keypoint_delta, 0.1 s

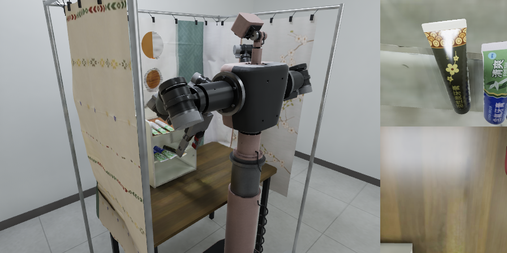R 379 475 1535, 0 100 1, 63 0 -77, 105. L -17 594 1228, -30 90 31, -71 0 -70, 106. Camera 805, 0 34 94, 100 0 0

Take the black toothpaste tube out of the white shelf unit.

R500500500497500504503500497 L497500500499499498498501500
